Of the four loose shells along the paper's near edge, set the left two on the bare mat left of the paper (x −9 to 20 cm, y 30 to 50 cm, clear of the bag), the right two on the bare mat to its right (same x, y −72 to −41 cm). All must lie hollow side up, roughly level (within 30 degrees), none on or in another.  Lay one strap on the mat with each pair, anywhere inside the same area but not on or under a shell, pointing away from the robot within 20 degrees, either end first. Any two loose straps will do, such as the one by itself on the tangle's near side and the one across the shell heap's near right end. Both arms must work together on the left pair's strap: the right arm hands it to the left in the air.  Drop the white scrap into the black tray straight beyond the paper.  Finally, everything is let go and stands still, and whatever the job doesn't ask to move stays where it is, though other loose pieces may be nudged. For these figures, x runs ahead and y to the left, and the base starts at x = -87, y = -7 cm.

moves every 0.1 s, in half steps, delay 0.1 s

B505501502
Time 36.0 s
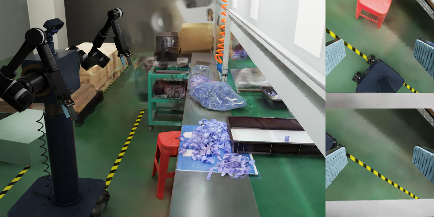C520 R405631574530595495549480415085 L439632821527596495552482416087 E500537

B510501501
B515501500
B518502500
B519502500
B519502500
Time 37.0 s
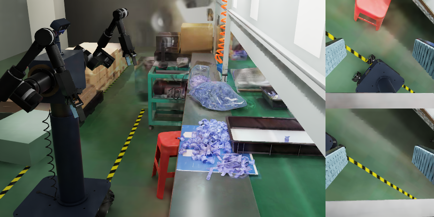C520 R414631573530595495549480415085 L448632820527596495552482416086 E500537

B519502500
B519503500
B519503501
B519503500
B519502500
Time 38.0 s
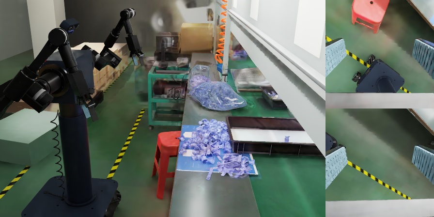C520 R427631573530595495549480415085 L460632820527596496552482416086 E500537

B519502500
B519502500
B519502500
B519502501
B519502501
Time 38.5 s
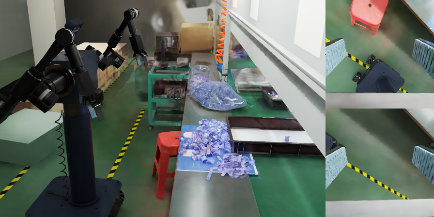C520 R433631573530595495549480415085 L466632819527596496552482416086 E500537

B519503500
B519503500
B519503500
B519502500
B519502500
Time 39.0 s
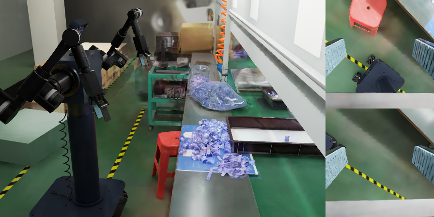C520 R439631573530595495549480415085 L472632819527596496552482416086 E500537

B519502500
B518502501
B518502501
B518502500
B519502500
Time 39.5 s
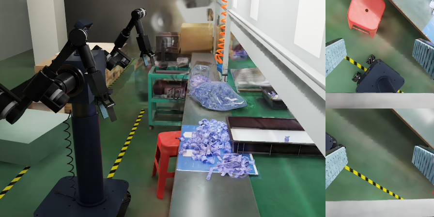C520 R445631572530595495549480415085 L478632819527596496552482416086 E500537

B519502500
B519502500
B519502500
B519502501
B519503501
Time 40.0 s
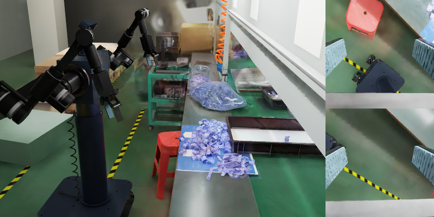C520 R451631572530595495549480415085 L484632819527596496552482416086 E500537

B519503500
B519503500
B519502501
B519502500
B519502500
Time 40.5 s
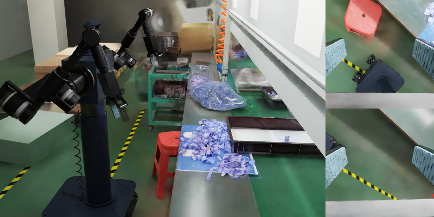C520 R457631572530595495549480415085 L490632819527596496552482417086 E500537

B519502500
B519502501
B519502501
B519502500
B519502500
